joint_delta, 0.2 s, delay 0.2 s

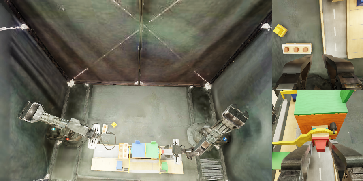R joints 47 -18 66 -100 41 132, -122 -167 114, 1 87 -49, 100 -1 0, 30. L joints -16 -32 53 2 56 -11, -51 262 107, -3 -20 -98, -99 10 0, 23. Camera -224 7 1240, 44 1 -90, 3 -100 0

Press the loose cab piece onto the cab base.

R499502503500499506470 L518498508490486526499
